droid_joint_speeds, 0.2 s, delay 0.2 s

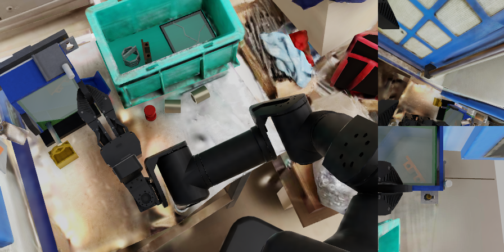R joints -24 -29 58 -87 -19 -15 -81, 554 -229 170, 86 -47 19, -49 -87 1, 12. L joints 136 39 -171 -117 -164 69 47, 265 227 540, 56 -11 -82, -18 -98 1, 108. Camera 178 19 1032, 16 -31 -94, -88 -47 0

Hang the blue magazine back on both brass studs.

[0.08, 0.05, -0.13, -0.01, 0.08, 0.04, 0.08, 1.00, 0.00, 0.00, 0.00, 0.00, 0.00, 0.00, 0.00, 0.00]
